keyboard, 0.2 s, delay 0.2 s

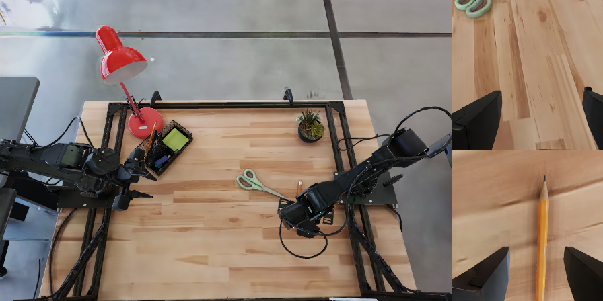R 265 981 206, 2 100 1, -98 1 22, 34. L -225 850 265, 75 65 -12, -16 -1 -99, 50. Camera 1026, 1 91 42, 100 -1 0

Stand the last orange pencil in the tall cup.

R> a1 f4
